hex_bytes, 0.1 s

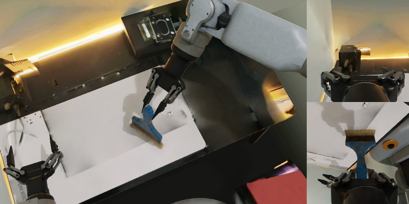R -11 917 330, -47 63 -62, 79 -1 -61, 30. L -324 974 274, -30 25 92, 95 -1 31, 102. Camera 1090, 0 93 36, 100 0 0

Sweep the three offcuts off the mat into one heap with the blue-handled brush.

84C8087A782C803820FFF800800800800800800000
